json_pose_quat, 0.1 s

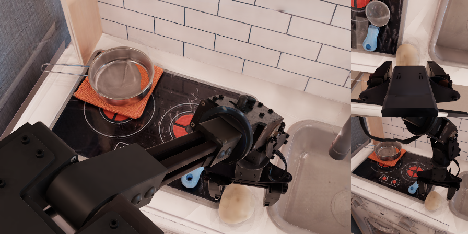R 244 -94 58, 1 -2 -100, 21 -98 2, 56. Camera -10 -108 606, 50 20 -84, 38 -93 0
{"arm": {"position": [0.244, -0.094, 0.058], "rotation": [0.010, 0.994, 0.106, 0.004], "gripper": 0.056}}

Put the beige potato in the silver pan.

{"arm": {"position": [0.243, -0.093, 0.048], "rotation": [0.009, 0.995, 0.101, 0.003]}}
